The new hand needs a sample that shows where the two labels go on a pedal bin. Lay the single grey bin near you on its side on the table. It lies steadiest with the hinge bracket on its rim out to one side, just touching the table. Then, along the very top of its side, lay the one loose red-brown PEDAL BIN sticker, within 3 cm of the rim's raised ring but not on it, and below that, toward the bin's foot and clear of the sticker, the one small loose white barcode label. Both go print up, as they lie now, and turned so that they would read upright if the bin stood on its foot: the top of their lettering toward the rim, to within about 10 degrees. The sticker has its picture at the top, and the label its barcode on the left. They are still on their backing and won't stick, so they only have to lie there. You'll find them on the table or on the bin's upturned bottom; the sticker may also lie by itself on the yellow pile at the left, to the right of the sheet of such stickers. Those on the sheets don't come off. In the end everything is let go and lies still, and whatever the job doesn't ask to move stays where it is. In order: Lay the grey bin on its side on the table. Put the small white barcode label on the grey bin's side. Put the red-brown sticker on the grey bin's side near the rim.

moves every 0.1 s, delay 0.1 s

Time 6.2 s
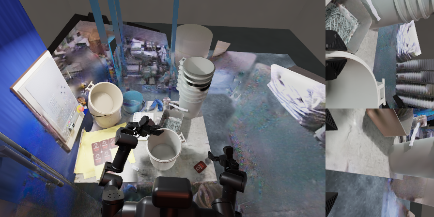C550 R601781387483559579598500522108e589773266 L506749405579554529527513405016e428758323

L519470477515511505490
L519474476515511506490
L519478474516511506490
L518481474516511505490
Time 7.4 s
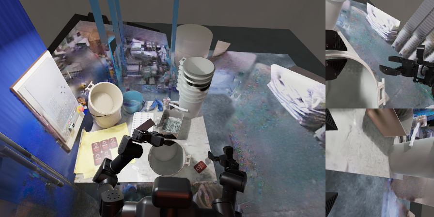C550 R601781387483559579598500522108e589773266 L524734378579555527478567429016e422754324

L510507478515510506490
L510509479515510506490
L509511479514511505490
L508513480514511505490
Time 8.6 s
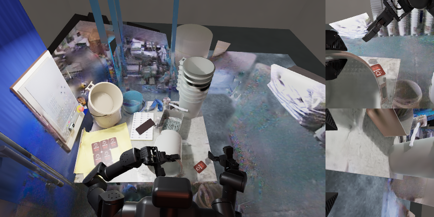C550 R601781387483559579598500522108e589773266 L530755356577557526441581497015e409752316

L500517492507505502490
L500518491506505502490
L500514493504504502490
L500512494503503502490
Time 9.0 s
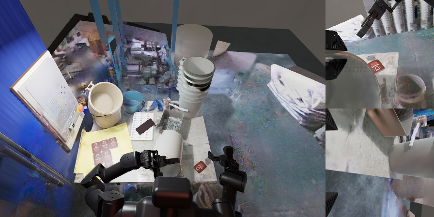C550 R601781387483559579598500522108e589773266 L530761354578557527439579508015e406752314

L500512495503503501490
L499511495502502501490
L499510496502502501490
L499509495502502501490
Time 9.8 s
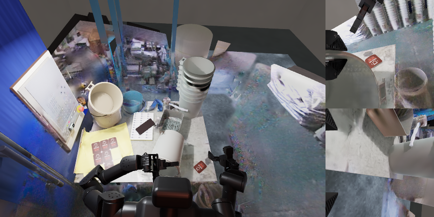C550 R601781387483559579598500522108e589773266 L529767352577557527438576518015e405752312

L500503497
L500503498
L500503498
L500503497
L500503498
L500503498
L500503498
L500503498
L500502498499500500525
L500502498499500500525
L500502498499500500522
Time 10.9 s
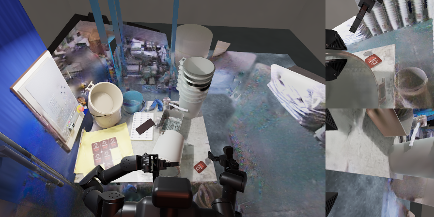C550 R601781387483559579598500522108e589773266 L529767352577557527437576518024e405752312

L500499500500500500509
hold
hold
hold
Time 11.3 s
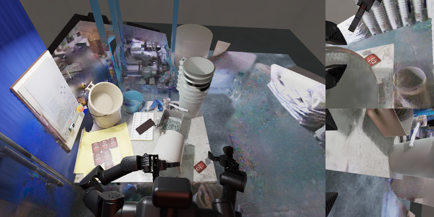C550 R601781387483559579598500522108e589773266 L529768351577558527437576517039e404752312

hold
L496498486
L491496472
L493498476
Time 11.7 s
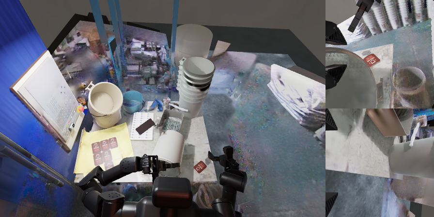C550 R601781387483559579598500522108e589773266 L528767348577558527437576517039e403752310

L490497478497500501500
L484495474494499502500
L489496481496500501500
L487496493491500502500
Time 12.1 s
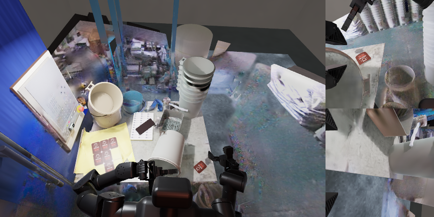C550 R601781387483559579598500522108e589773266 L523766339576560524436576513039e398750306

L481495497484499505500
L477493505484497506500
L478493506484497506500
L477494506483497506500
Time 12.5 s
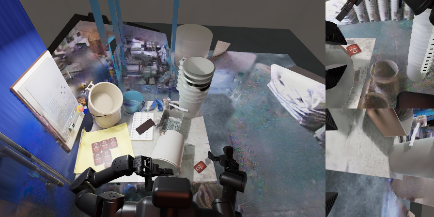C550 R601781387483559579598500522108e589773266 L515764335571569509431572495039e396746307

L477493505483497506500
L477494506483497506500
L477494506483497506500
L476496507483496506500
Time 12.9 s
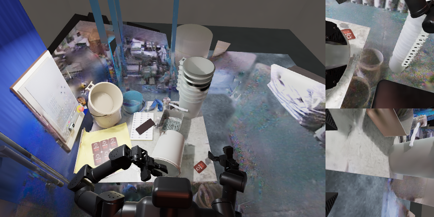C550 R601781387483559579598500522108e589773266 L505762335564576489424559473039e395742310

L476497508483496506500
L475500509483495506500
L474501511483495506500
L471506513483493506500
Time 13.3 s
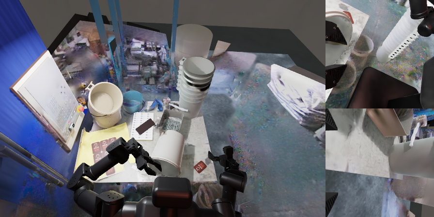C550 R601781387483559579598500522108e589773266 L496761337558577474422545457039e394740311

L470509516483492506500e491486499
L471515518486491505500e490486498
L473518521490491505500
L477517517491492504500
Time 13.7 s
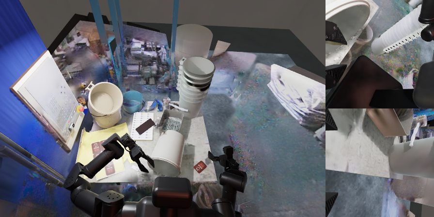C550 R601781387483559579598500522108e589773266 L483766345556574464425526439039e391737310

L478520516491492503500
L477523516491491503500
L477525517491491503500e496494499
L485517511495494501500e496491501
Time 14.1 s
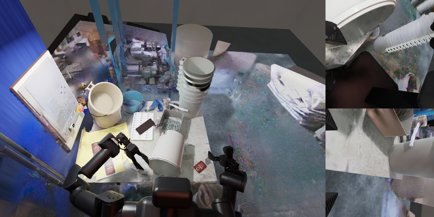C550 R601781387483559579598500522108e589773266 L474775351558572461432515428039e391736309

L485518511496494501500
L482523511494493500500
L479528512492491500500
L487520507494494500500
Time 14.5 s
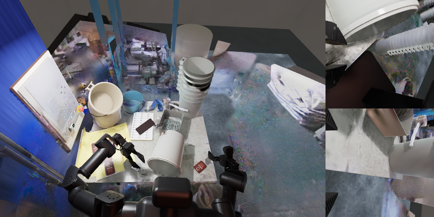C550 R601781387483559579598500522108e589773266 L466783356561569462440509420039e390736309

L488521505495494498500
L486527505494493496500
L483532506493492497500e503506500
L489522504495494498500e502502502
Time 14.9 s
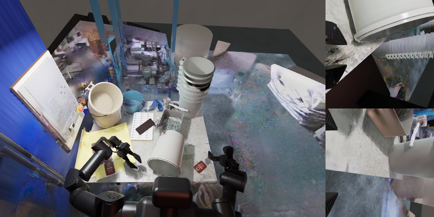C550 R601781387483559579598500522108e589773266 L461793358567563462448505415039e391739308

L490518503497495499500
L492516504498496498500
L493518502497496498500
L494514501497497499500
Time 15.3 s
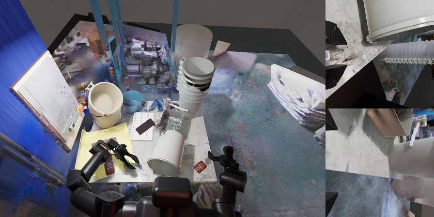C550 R601781387483559579598500522108e589773266 L458798360571561464453503412039e393740308

L494512501497497499500
L496509501498498499500
L497508500498498499500
L498507500e501498504
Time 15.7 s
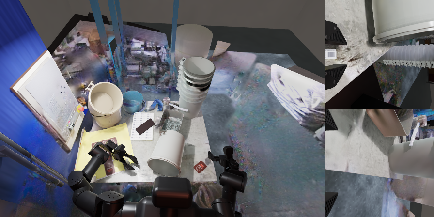C550 R601781387483559579598500522108e589773266 L455802360573559465456500410039e394742309

L497508500499499499500e501498504
L495507501499498500500
L497505502
L500503501
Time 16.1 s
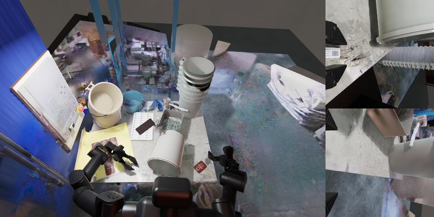C550 R601781387483559579598500522108e589773266 L454805360574557465458499409039e395742310

hold
hold
hold
L501503500
L501506500
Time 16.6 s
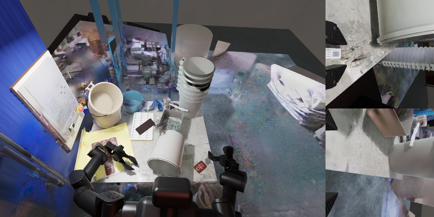C550 R601781387483559579598500522108e589773266 L454805361574557466458500409039e395743310

L501507500
L500507501
L500507501
L500506501
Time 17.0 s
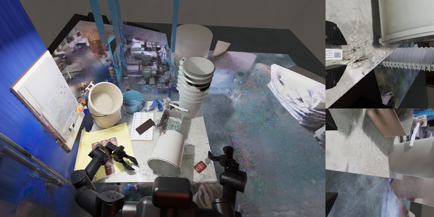C550 R601781387483559579598500522108e589773266 L455808361575557466458500409039e397744311

L500506500500499500500
L500506500
L500507500e502498505
L500507500e503498506
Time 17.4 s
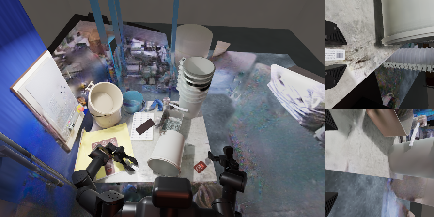C550 R601781387483559579598500522108e589773266 L455811361575557466459500409039e398745312

L499506501
L500505502
L500500500
L500500500500500500500
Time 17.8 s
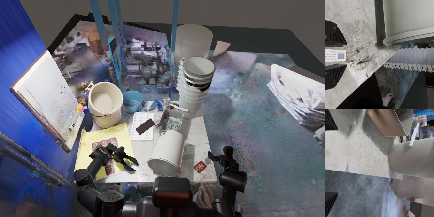C550 R601781387483559579598500522108e589773266 L455811361575557466459500409039e399745313

hold
hold
L500501500
L500502500
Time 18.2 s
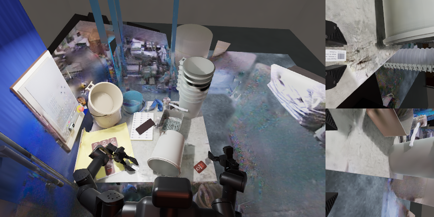C550 R601781387483559579598500522108e589773266 L455811361575557466459500409039e399745313

L500502500500500500477
L500502500500500500477
L500503500500500501482
L499503499500500501493
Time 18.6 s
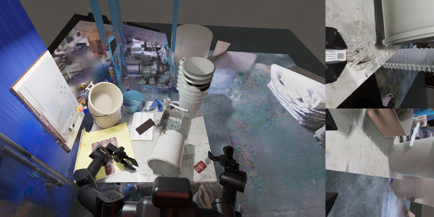C550 R601781387483559579598500522108e589773266 L455811362576556466459501409019e399745313

L499503499
L499503499
L499503499
L499498499
L499493499
L499482499
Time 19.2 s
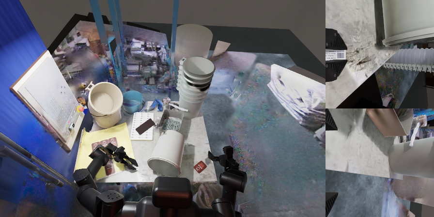C550 R601781387483559579598500522108e589773266 L455810361575557466459500409019e398744312

L500473500
L501480502
L501491502
L501498501
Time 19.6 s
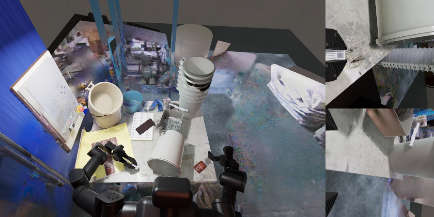C550 R601781387483559579598500522108e589773266 L455804361575557466459500409019e394741311

L501498501
L501498501
L500498501
hold
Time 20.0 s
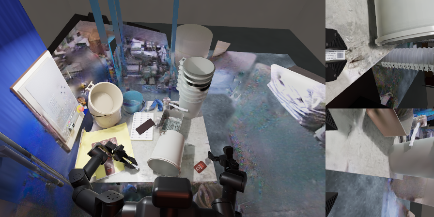C550 R601781387483559579598500522108e589773266 L455804361575557466459500409019e394740311

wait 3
L508480504499499500495
L516459508498498501508
L520448510
L520448509500500500500
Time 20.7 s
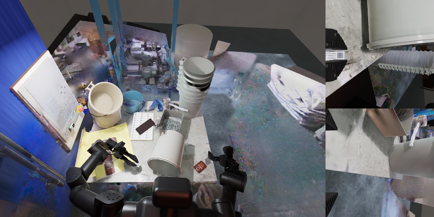C550 R601781387483559579598500522108e589773266 L459794363575557467461497408019e391736310

L520449509499499500500
L519449509499499501500
L520449509499499501500
L520449509
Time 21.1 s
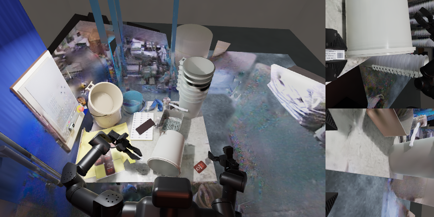C550 R601781387483559579598500522108e589773266 L468771367576556467464494407019e389728313

L525453511499499501500
L531456514
L533468514499500500500
L532479515499499500500
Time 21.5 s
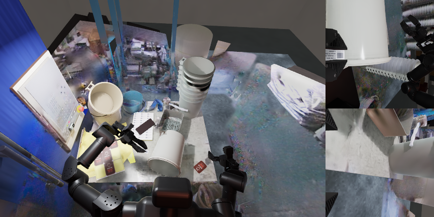C550 R601781387483559579598500522108e589773266 L479754373575557467465492407019e393725320

L530487515
L530493516499499501500
L531497516498499501500
L532499516498499501500
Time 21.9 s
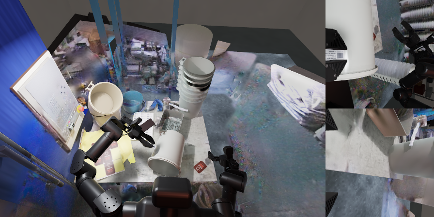C550 R601781387483559579598500522108e589773266 L492750379576556467466489406019e402725328

L532501517
L532502517499498501500
L532503516
L532504516
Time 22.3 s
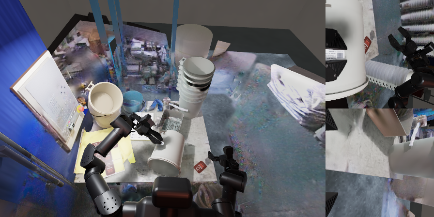C550 R601781387483559579598500522108e589773266 L503750384576557467468488406019e411725335

L531506516499499501500
L527507514
L518505510
L514507508
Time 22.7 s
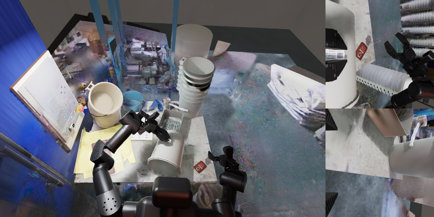C550 R601781387483559579598500522108e589773266 L515752390575557467469487406019e422725341

L513508508499499500500
L512509506
L509508506
L508506505
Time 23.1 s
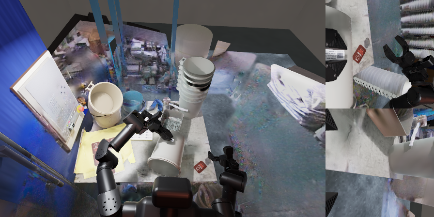C550 R601781387483559579598500522108e589773266 L520755393576556467470486406019e427726343

L506505503
L503506502
L501508501
L501509500
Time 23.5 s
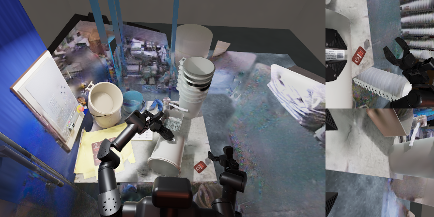C550 R601781387483559579598500522108e589773266 L522756393576556467470486406019e429726343

L501510500
L501507500
L500505500
L500503500
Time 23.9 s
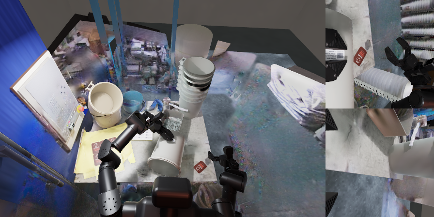C550 R601781387483559579598500522108e589773266 L522758394576556467470486406019e430727343

L500503499
L500503499
L501503499
L500502500
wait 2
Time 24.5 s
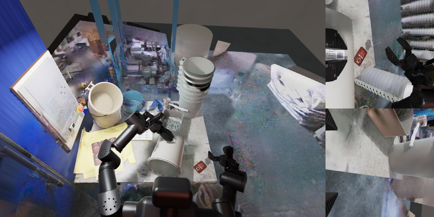C550 R601781387483559579598500522108e589773266 L522758394576556467470486406019e430727343

hold
L500501500500500501517
L500501500500500500517
L500500500500500500513
L500500500500500500506
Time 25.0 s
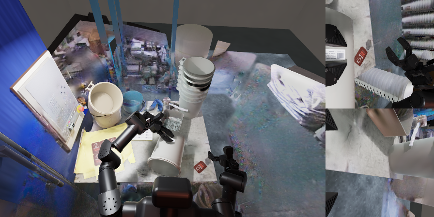C550 R601781387483559579598500522108e589773266 L522759393576557467470486406034e430727343

hold
hold
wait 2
R490510494501496500500 L497489500
R480519488502491500500 L493478501500499500500
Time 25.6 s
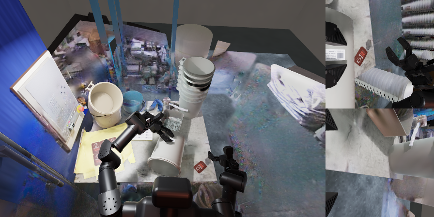C550 R599781387481558579597499524108e588773263 L521758393575557467470485406036e429726343

R478525484500491501500 L492472501
R481526484500492501500 L481480502501497500500
R479524485501491501500e505493471 L470489502501496500500
R479526483500491501500e510491471 L463493503501495500500
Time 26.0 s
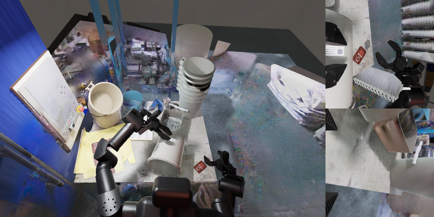C550 R589790381469555577593500537108e586772253 L513751394577557471474486404036e423724342

R490518488499494500500 L479496500
R488518489499494501500 L479497500501497500500
R482519488501491501500 L472496500501496500500
R478525484500490501500e511490480 L462496503500495500500
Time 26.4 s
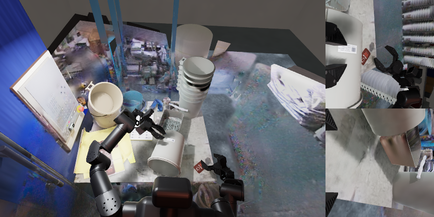C550 R583797377460554574588500547108e589770246 L502749395578558475480486403036e415723338

R487518489499494500500e514491486 L478497501
R488518489500494500500 L479497500501497500500
R481520488501492501500 L471496500501495500500
R478526483500491501500 L462496503501493500500
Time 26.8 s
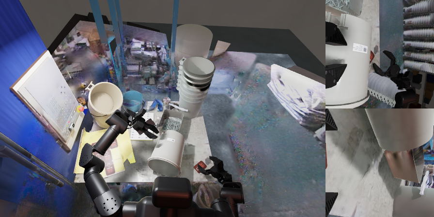C550 R577802373454553571584499555108e592767241 L493748396579558479484487402036e408723334

R486517489500494500500e511493493 L478498501500496499500
R495509495e513494497 L479498500500496500500
R500502498 L472498500501495500500
L465496503501493500500
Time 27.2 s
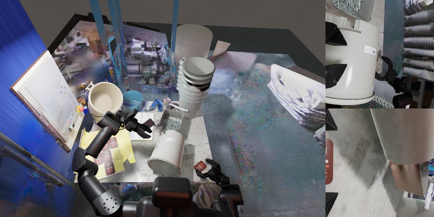C550 R573808370449553568580500560108e594765239 L481748396580558485491487401036e401722329

L478498501501496500500
L483498500501497500500e493503491
L483498500501497500500
Re507497500 L482498501500497500500
